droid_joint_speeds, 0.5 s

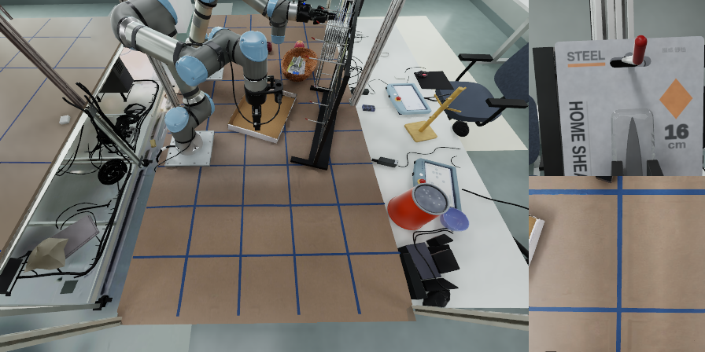R joints 53 -103 99 -87 -89 -37, 402 -504 357, 0 0 -100, 1 -100 0, 88. L joints -102 -118 -91 28 85 0, 767 55 476, 96 -28 0, -28 -96 -2, 16. Camera 433 -1113 997, -1 48 -87, 100 -1 -1

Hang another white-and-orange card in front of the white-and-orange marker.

[0.00, 0.00, 0.00, 0.00, 0.00, 0.00, 0.00, 0.00, -0.01, 0.02, -0.01, 0.00, 0.00, 1.00]
